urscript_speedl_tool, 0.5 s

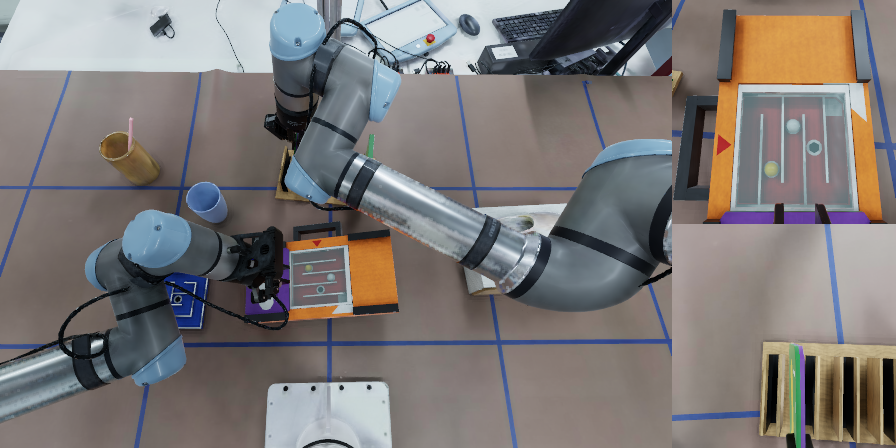R -76 639 430, -10 99 8, 99 10 -6, 7. L -99 706 149, 46 89 3, 6 0 -100, 27. Camera 820, 2 94 35, 100 -2 0

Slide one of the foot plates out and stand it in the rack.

speedl(in_tool([-0.002, -0.032, 0.006, -0.10, -0.06, 0.04]), a=5) # right
rq_move(255) # right
speedl(in_tool([0.000, 0.000, 0.000, 0.00, 0.00, 0.00]), a=5) # left
rq_move(175) # left
